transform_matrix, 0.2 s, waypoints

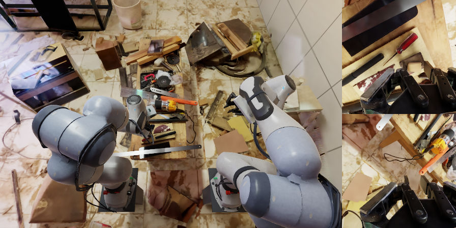R 339 -295 251, 17 44 -88, 65 62 44, 30. L 294 175 54, -4 -3 -100, 29 96 -4, 40. Camera -164 11 1118, 48 0 -88, 0 -100 0
right matrix: -0.740 0.651 0.170 0.339 0.648 0.622 0.440 -0.295 0.181 0.436 -0.882 0.251; gripper: 0.030
left matrix: -0.957 0.288 -0.035 0.294 0.289 0.957 -0.028 0.175 0.026 -0.037 -0.999 0.054; gripper: 0.040

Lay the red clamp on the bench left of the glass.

right matrix: -0.739 0.651 0.170 0.339 0.648 0.622 0.439 -0.295 0.181 0.435 -0.882 0.251
left matrix: -0.982 0.186 -0.024 0.312 0.187 0.982 -0.034 0.179 0.017 -0.038 -0.999 0.097; gripper: 0.039
